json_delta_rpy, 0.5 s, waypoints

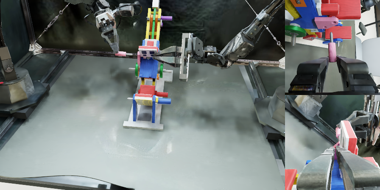R 62 -27 192, -1 100 0, 71 1 71, 0. L 98 111 185, -60 -50 -62, -71 -1 70, 13. Camera -745 -87 587, 82 11 -56, 13 -99 0

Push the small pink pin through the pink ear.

{"right": {"position": {"x": -0.1, "y": -0.1, "z": -0.1}}, "left": {"position": {"x": 0.5, "y": -9.8, "z": 0.1}, "rotation": {"roll": -0.5, "pitch": 0.6, "yaw": -0.8}, "grip": 0.09}}
